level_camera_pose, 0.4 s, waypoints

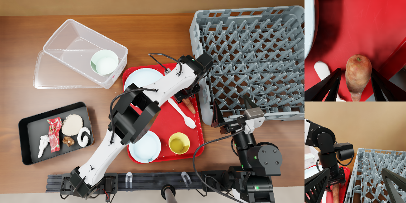R 243 567 180, -20 -1 98, 98 -2 20, 94. L 131 771 270, 5 100 -2, 85 -3 52, 53. Camera 789, 0 95 30, 100 0 0
R561642295480499598598498520094 L533693318505600498585497552053

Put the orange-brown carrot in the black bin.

L532694317504600497586498551039
